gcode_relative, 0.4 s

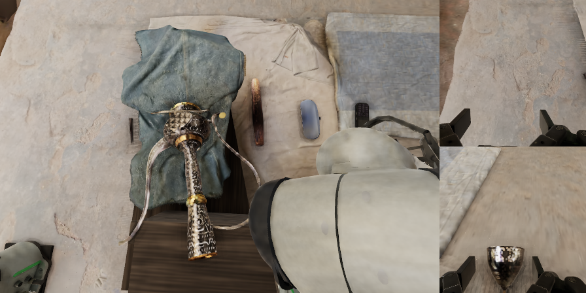R 401 -807 32, 8 -73 -68, -99 -11 0, 74. L 345 528 381, 46 -1 -89, 0 -100 1, 88. Camera 297 -196 685, 20 3 -98, 5 -100 -2

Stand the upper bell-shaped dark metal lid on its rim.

T1 G91 G1 X0.2 Y0.4 Z-0.2 A0.1 B0.0 C-0.3 S43.6
